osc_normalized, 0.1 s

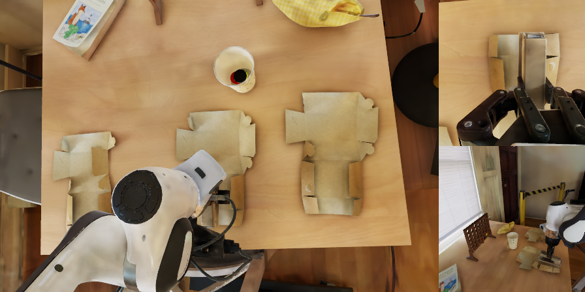R 442 18 72, -2 0 -100, -1 100 0, 30. Camera 459 -200 848, 12 24 -96, 2 -97 -24

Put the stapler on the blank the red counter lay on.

[0.000, 0.000, 0.000, 0.000, 0.000, 0.000, 1.00]
